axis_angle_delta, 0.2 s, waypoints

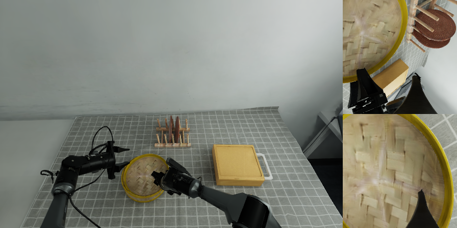R 308 80 91, 32 19 -93, -47 -82 -33, 42. L 366 233 237, 55 -60 -58, 73 1 68, 46. Camera -41 29 890, 70 1 -71, -1 -100 -3

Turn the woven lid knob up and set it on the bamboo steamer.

right position: 0.0 -0.1 0.0; rotation: 0.56 -0.07 -0.83 0.5; gripper: 0.0
left position: 0.0 0.0 0.0; rotation: 0.31 -0.84 -0.44 0.4; gripper: 4.6
